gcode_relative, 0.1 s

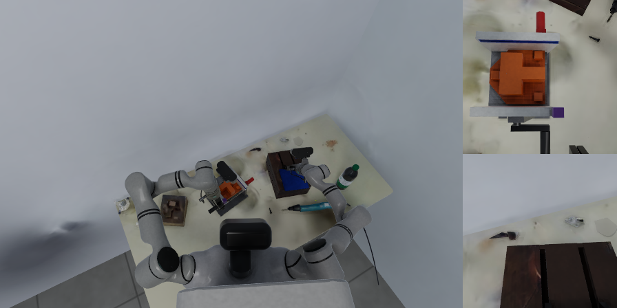R 525 -308 122, 58 7 -81, 12 -99 -1, 61. L 291 67 221, 7 -12 -99, -81 -58 1, 4. Camera -146 48 1287, 54 -4 -84, -4 -100 2

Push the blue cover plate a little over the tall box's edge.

T1 G91 G1 X-3.0 Y0.5 Z0.0 A-0.1 B0.4 C0.3 S61.2
T2 G91 G1 X0.0 Y0.0 Z0.0 A0.0 B0.0 C0.0 S3.0
